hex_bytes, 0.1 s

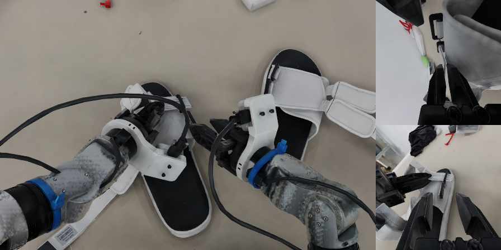R 25 583 288, -65 35 68, 74 49 46, 36. L -46 592 323, 41 48 77, -44 85 -30, 4. Camera 661, 0 89 45, 100 0 0

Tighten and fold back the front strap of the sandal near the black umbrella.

8008008008008008009327FA8017FE800800800F5B
